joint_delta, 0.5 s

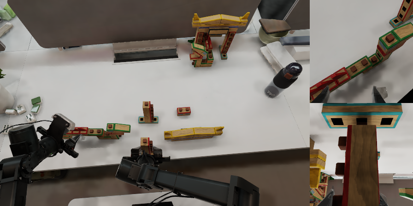R joints 69 101 74 -46 44 -112, 246 1 114, 71 -6 -70, 8 100 0, 43. L joints 8 61 59 -48 27 36, 293 266 209, 60 -38 -70, -59 -80 -7, 43. Camera 39 -28 903, 46 -1 -89, -7 -100 -2

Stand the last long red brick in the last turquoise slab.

R499506485522502498488 L500500500500500500501
